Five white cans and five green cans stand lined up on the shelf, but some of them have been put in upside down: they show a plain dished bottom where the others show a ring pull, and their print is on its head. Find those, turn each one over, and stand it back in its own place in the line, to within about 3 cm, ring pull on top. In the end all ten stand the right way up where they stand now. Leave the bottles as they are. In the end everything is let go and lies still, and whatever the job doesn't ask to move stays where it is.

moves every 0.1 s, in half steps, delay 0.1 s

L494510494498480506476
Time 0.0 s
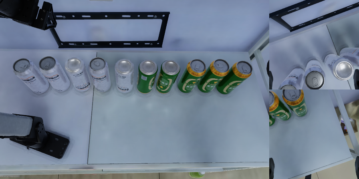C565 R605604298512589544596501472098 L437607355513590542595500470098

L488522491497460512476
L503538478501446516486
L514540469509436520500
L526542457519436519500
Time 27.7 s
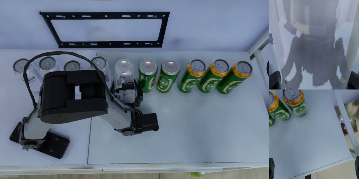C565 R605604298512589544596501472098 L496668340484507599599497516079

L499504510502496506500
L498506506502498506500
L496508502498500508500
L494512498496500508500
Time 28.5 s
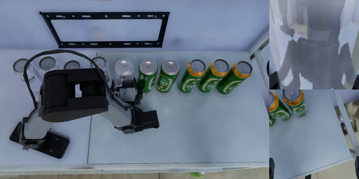C565 R605604298512589544596501472098 L495667341483506598598499517079

L496512500496500506500
L498512500496500504500
L498512500496500504500
L498510500
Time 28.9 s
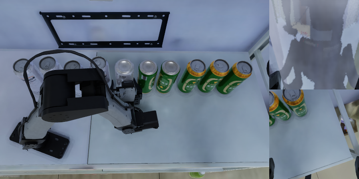C565 R605604298512589544596501472098 L495667341483506598598499517079

L498512500496500504500
L500510500
L500512500496500504500
L500512500
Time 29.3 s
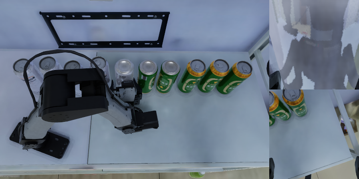C565 R605604298512589544596501472098 L495667341483506598598499517079

L500512502
L498512502496500504500
L498512500496500506500
L500512500496500504460
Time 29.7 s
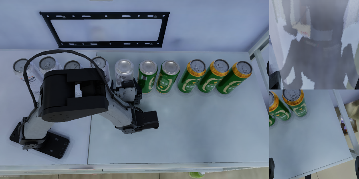C565 R605604298512589544596501472098 L495667341483506598598499517079

L500512500496500504460
L498512500496500506460
L498512500496500506460
L498512500496500506460
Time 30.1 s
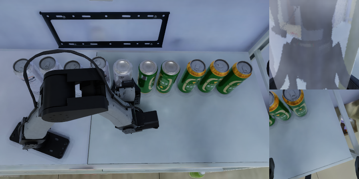C565 R605604298512589544596501472098 L495667341483506598598499517066

L498512500496500506490
L498512500496500506490
L500490500498500508490
L502466500503500512490
L501438474499510512490
L499412448495520512490
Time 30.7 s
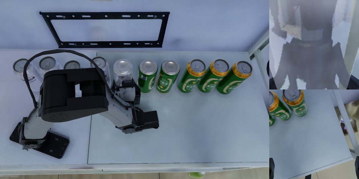C565 R605604298512589544596501472098 L495667341483507598599501517066

L509408405493538514490
L524414377495552514490
L521430395505548560490
L510440427519540601490
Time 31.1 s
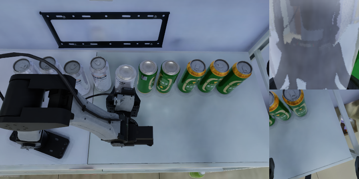C565 R605604298512589544596501472098 L497659326504516599599509495066

L504440470530526627490
L501436490535520636490
L508430496535518634490
L516426499533518633490
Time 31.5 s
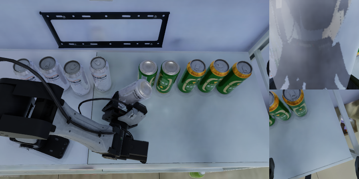C565 R605604298512589544596501472098 L498656319512516598573565481066

L518424501531518629490
L516426505529518629490
L511430511529516631490
L507434516527514631490
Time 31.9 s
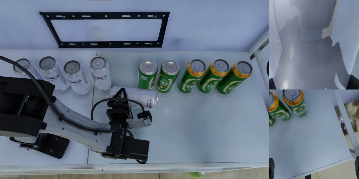C565 R605604298512589544596501472098 L499653319513516598510598483066

L507432518527514631490
L505430520527514631490
L505428522527514631490
L505426522527514631490
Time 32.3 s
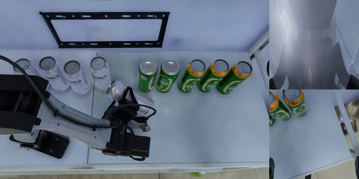C565 R605604298512589544596501472098 L499651321511517598440580493066

L505416528530508627490
L504404532534504624490
L507410552535494602490
L509420566536484584490
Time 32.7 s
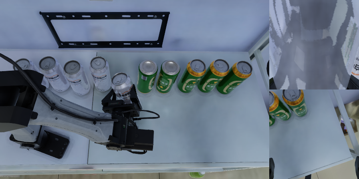C565 R605604298512589544596501472098 L500648324507517598404527502066

L503454596532470544490
L500486614531458512490
L495508594528464499490
L495514566526474495490
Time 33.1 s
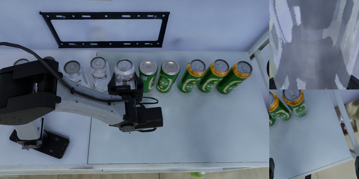C565 R605604298512589544596501472098 L498651339489513598401501489066

L497506528526488497490
L498512508520496499490
L494516502512498501490
L492522500506500504490
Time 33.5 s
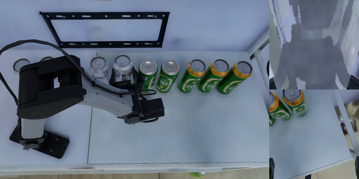C565 R605604298512589544596501472098 L497654345481504598402500481066

L492522498
L492524498
L494526498496500506490
L494528500494500508490
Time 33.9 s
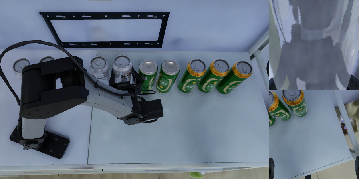C565 R605604298512589544596501472098 L496654345481500598402502481066

L498524498492502506490
L500522496490504505490
L500522496490502503490
L498522498490502503490
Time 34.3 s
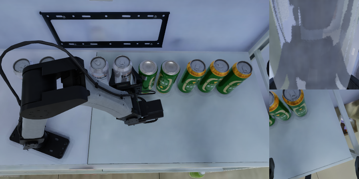C565 R605604298512589544596501472098 L497654345481499598402501481066

L496522498488502503490
L496522498488502503490
L496522498488502503490
L496522498488502503490
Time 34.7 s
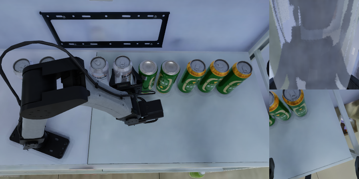C565 R605604298512589544596501472098 L497654345481499598402501481066

L496522498488502503490
L496522498488502501490
L494522498488502501490
L496520498490502503490
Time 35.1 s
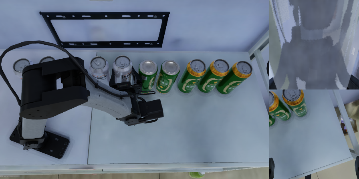C565 R605604298512589544596501472098 L497654345481499598402501481066

L496520498490502503490
L496520500490502503490
L496520500490502503490
L496520498490502503490
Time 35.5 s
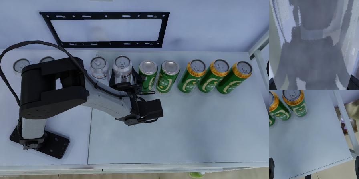C565 R605604298512589544596501472098 L497654345481499598402501481066

L496520498490502503490
L496520500488502503490
L496520500488502503490
L496508500490502503514
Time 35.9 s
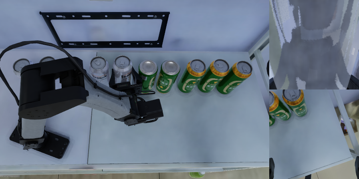C565 R605604298512589544596501472098 L497654345481499598402501481066

L496496498490502503514
L496496498490502503513
L498486500
L497480490498504500500
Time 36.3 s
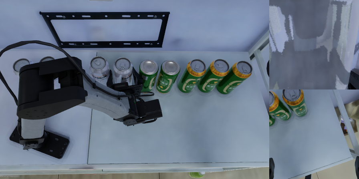C565 R605604298512589544596501472098 L496655345482503598402498482078

L497474480502506502500
L501478444492520496500
L508486412482532493500
L514486411483530451500
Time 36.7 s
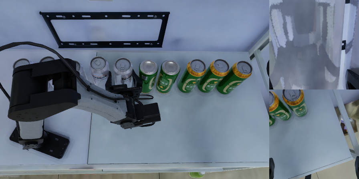C565 R605604298512589544596501472098 L496654340488505599401496488078

L514484425489518410500
L520486455492502382500
L527486471495494368500
L533488480495490362500
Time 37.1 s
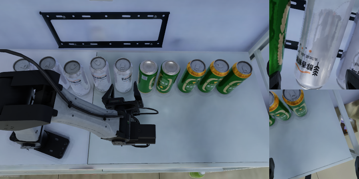C565 R605604298512589544596501472098 L499652328503512599405531499078

L539492478495488362500
L537494482493486362500
L537494484491486362500
L533492486491486360500
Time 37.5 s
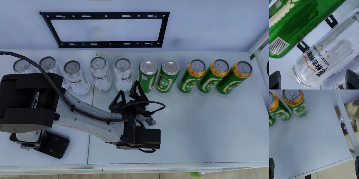C565 R605604298512589544596501472098 L504650325505513599442581493078

L535488486491484360500
L541486486489484358500
L541486486489484358500
L535486486487484360500
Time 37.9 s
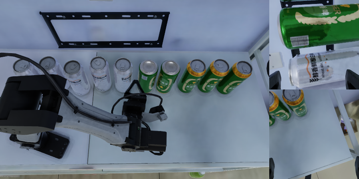C565 R605604298512589544596501472098 L508648324506514599503599486078

L535488486487482360500
L537486488485482361500
L537488486485482363500
L535486486485482367500
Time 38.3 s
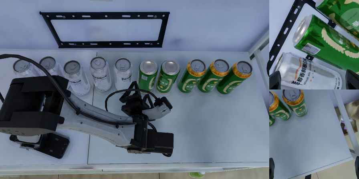C565 R605604298512589544596501472098 L512646322507516598564575483078

L537486486485482369500
L533486488488486386500
L527488489489488404500
L524490491493492432500
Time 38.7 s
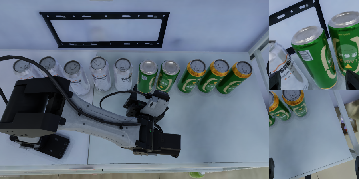C565 R605604298512589544596501472098 L516644321509518598596526487079

L524488491496494452500
L516492493499498474500
L510498495499500490500
L504496500504500496500
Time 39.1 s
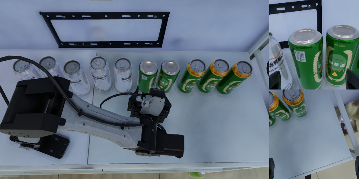C565 R605604298512589544596501472098 L518643320510519598599504489079

L502492504508498496500
L500494504508498496500
L498494504506498498500
L498494502506498498500
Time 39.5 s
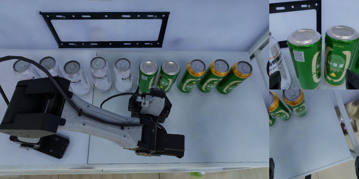C565 R605604298512589544596501472098 L519643320510519598599502489079

L498494502508498500500
L498494502508498500500
L500494502508498500500
L500494504508498500500
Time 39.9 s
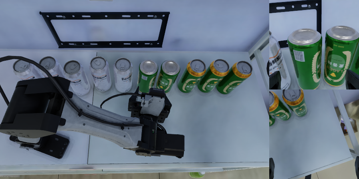C565 R605604298512589544596501472098 L518643320510519598599501489079

L500494504508498500500
L500492504508500500500
L500492502508500500500
L500492502508500502500
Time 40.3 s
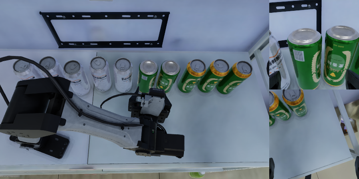C565 R605604298512589544596501472098 L518643320510519598599501489079

L500486502508498500500
L500486502506498500500
L503502510508496496496
L509518518507494490500
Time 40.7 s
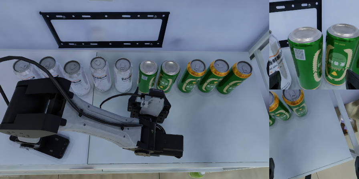C565 R605604298512589544596501472098 L518644320510519598599502489078

L509546528509490490500
L504572538512486493500
L496588546512484497500
L492590548514484495500
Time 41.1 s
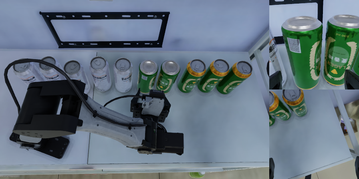C565 R605604298512589544596501472098 L519652323507518598600500493076

L495566556518480491500
L501544566521476489500
L500522572522474491500
L498506570522476493500
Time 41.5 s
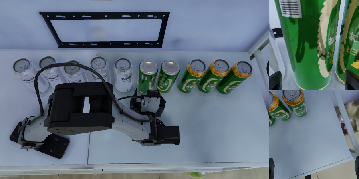C565 R605604298512589544596501472098 L518666332497514599600501503076

L493496556518480497500
L492496542514486501500
L495494526512490503500
L497494518510494503500
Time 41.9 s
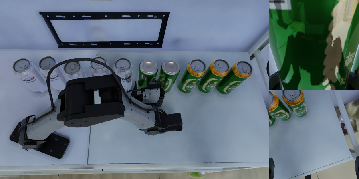C565 R605604298512589544596501472098 L516668341487509599599500513076

L501492512508496502500
L501492510508496502500
L500494506506498502500
L500496502502500502500
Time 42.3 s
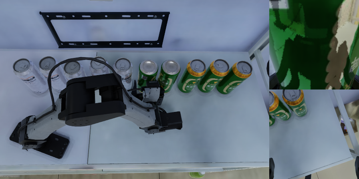C565 R605604298512589544596501472098 L516668342486508599599500514076

L500496502
L498496502
L498494502
L498492502
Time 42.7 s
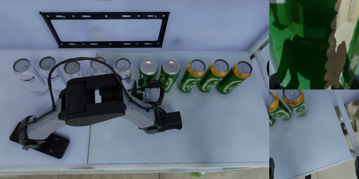C565 R605604298512589544596501472098 L516668342487508599599501513076

L500492502
L500490502
L500490502
L500490502
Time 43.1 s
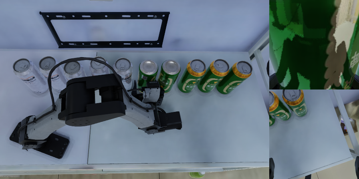C565 R605604298512589544596501472098 L516668342487508599599501513076

L498490502
L498490502
L498490502
L500490502
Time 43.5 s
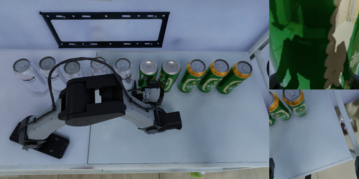C565 R605604298512589544596501472098 L516669342487508599599502513075

L500490502
L500490502502498500460
L498490502502498500460
L498490502502498500460
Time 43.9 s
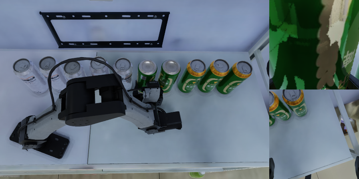C565 R605604298512589544596501472098 L516669342487508599599501513066

L500490502502498500460
L500490502504498500460
L502490502
L502490502
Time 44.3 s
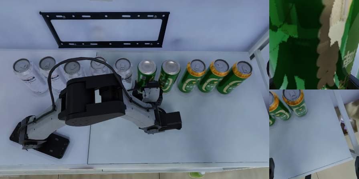C565 R605604298512589544596501472098 L516669342486509599599501513066

L502460500508500502490
L502430498510500503490
L502406470506508504490
L503384444504516504490
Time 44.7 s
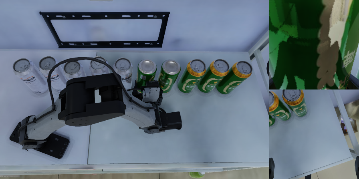C565 R605604298512589544596501472098 L515668341487511598599503513066

L511380407502528504490
L524388379502538506490
L519406395508538546490
L508420425518534585490
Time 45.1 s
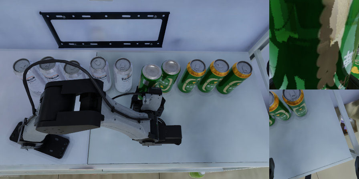C565 R605604298512589544596501472098 L518659327502518598599509496066

L502424468526526611490
L502418494530518621490
L510410501532516619490
L514404501532516615490
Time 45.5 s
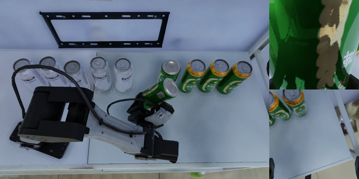C565 R605604298512589544596501472098 L518656319510519598576561481066

L516400505530516613490
L516396507530516611490
L515398511528516611490
L511400515528514611490
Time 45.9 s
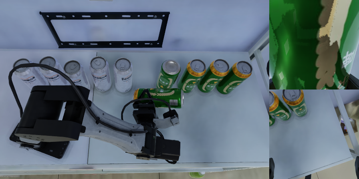C565 R605604298512589544596501472098 L519653319510518598519596481066

L507402520528512611490
L505404524528512611490
L503404524528512613490
L503402522526512613490
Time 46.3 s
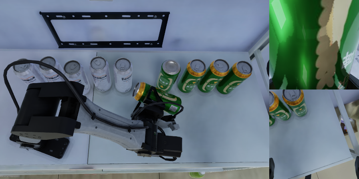C565 R605604298512589544596501472098 L520650321509518598454588488066

L503398524528512613490
L503394524530510613490
L500386530536504608490
L498376536541500604490
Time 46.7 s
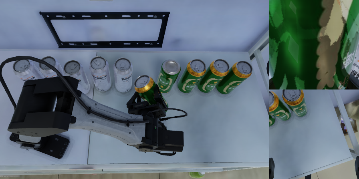C565 R605604298512589544596501472098 L519648323507518598410543499066

L503404560538490578490
L506442580535482558490
L503476602532474530490
L500496610528468509490
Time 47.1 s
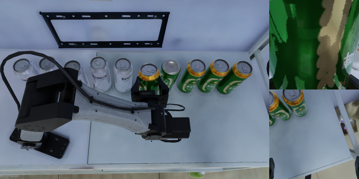C565 R605604298512589544596501472098 L519644332498514599400505498066

L496502580528476499490
L499500550528486495490
L503494520528494497490
L504500504524498501490
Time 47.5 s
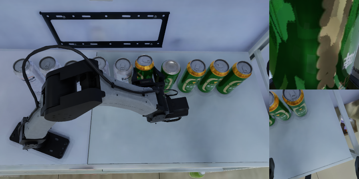C565 R605604298512589544596501472098 L516652345485512598401499485067

L498504502520498503490
L496508500516500505490
L496510500510500505490
L496512500508500506490
